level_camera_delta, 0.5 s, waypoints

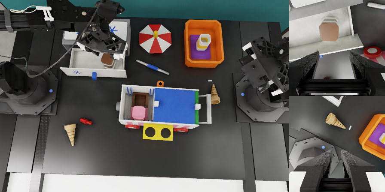R 315 559 211, -17 98 0, -47 -9 88, 17. L -126 643 319, 0 100 3, 96 1 -28, 54. Camera 791, 1 97 26, 100 -1 0

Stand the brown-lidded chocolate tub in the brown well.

R499500500501498500501 L492518518497502500501
